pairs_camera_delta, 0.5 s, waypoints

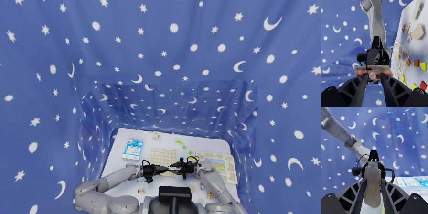R 69 427 1056, -99 -4 -15, -8 -70 70, 24. L 42 428 1059, 100 -5 3, 1 71 71, 21. Camera 1242, 2 -64 -77

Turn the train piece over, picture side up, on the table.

R: position x=+0 y=+0 z=+1 rotation rx=-0.1 ry=+0.1 rz=-0.1 grip=-7 | L: position x=+1 y=-1 z=-1 rotation rx=+0.0 ry=+0.2 rz=-0.2 grip=-21
